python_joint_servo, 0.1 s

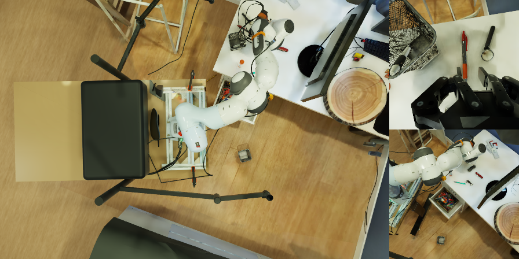R joints 20 61 38 -84 -11 132 84, 392 579 69, -35 23 -91, 54 84 0, 38. Camera 49 -12 1982, -2 0 -100, 100 -3 -2
arm.servo_j([0.345, 1.066, 0.656, -1.463, -0.195, 2.300, 1.458])
arm.gripper.move(0.038)

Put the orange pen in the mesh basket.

arm.servo_j([0.346, 1.068, 0.655, -1.460, -0.191, 2.294, 1.454])
